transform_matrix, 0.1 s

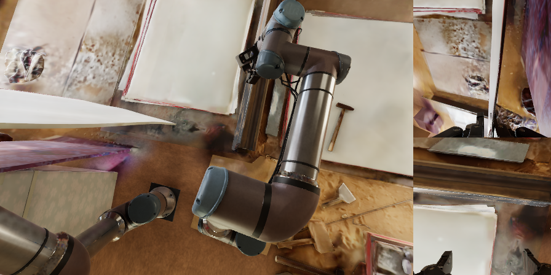R 642 -80 388, -3 25 -97, -99 -11 0, 88. L 212 648 878, 30 60 -74, -94 4 -35, 10. Camera 213 -87 1136, 16 15 -98, 23 -97 -11
right matrix: 0.108 -0.994 -0.031 0.642 -0.961 -0.113 0.254 -0.080 -0.256 0.003 -0.967 0.388; gripper: 0.088
left matrix: 0.181 -0.936 0.304 0.212 -0.799 0.040 0.600 0.648 -0.573 -0.351 -0.740 0.878; gripper: 0.010

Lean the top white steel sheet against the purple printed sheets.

right matrix: 0.108 -0.994 -0.030 0.642 -0.961 -0.112 0.253 -0.080 -0.255 0.002 -0.967 0.388
left matrix: 0.194 -0.945 0.262 0.187 -0.791 0.007 0.612 0.640 -0.581 -0.326 -0.746 0.880; gripper: 0.000
